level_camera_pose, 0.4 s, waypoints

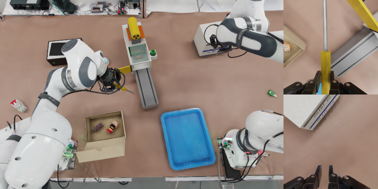R 406 798 557, 0 100 0, 79 0 -61, 15. L -130 810 351, 37 93 -5, 48 -14 86, 18. Camera 1053, -1 94 35, 100 1 0
R601700389500600500579500439015 L467703338537593495548486586018

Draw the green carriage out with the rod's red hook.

L503715327545589503580458543000
